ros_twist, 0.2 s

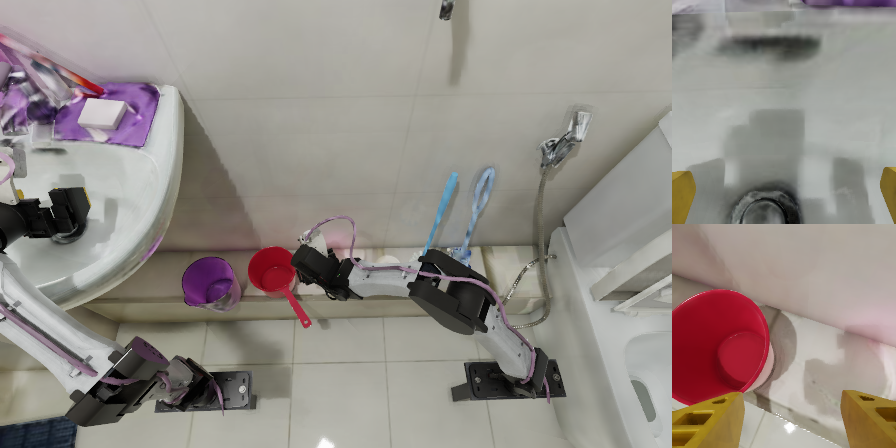R 317 110 228, 60 32 -74, 38 -92 -10, 51. L 270 512 659, 83 0 -56, 0 -100 0, 94. Camera -81 46 1185, 47 -1 -88, -3 -100 -1

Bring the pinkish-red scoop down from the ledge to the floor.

right_twist: {linear: {x: -0.002, y: 0.058, z: -0.048}, angular: {x: 0.01, y: -0.01, z: 0.03}}
right_gripper: {position: 0.050}
left_twist: {linear: {x: 0.000, y: 0.000, z: 0.000}, angular: {x: 0.00, y: 0.00, z: 0.00}}
left_gripper: {position: 0.094}
